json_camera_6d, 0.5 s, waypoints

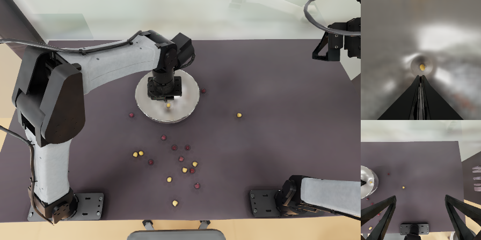R 346 -145 420, -2 -2 100, 100 -1 2, 98. L -48 -71 664, -1 36 93, 100 -3 2, 7. Camera 617, 1 -45 -89
{"right": {"position": [0.346, -0.145, 0.420], "rotation": [-0.009, -1.000, -0.022, 1.000, -0.010, 0.019], "gripper": 0.098}, "left": {"position": [-0.048, -0.071, 0.664], "rotation": [-0.034, -0.931, 0.363, 0.999, -0.030, 0.017], "gripper": 0.007}}

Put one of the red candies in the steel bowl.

{"right": {"position": [0.346, -0.145, 0.420], "rotation": [-0.009, -1.000, -0.023, 1.000, -0.010, 0.019], "gripper": 0.098}, "left": {"position": [-0.054, -0.063, 0.671], "rotation": [-0.041, -0.926, 0.374, 0.999, -0.028, 0.041], "gripper": 0.007}}
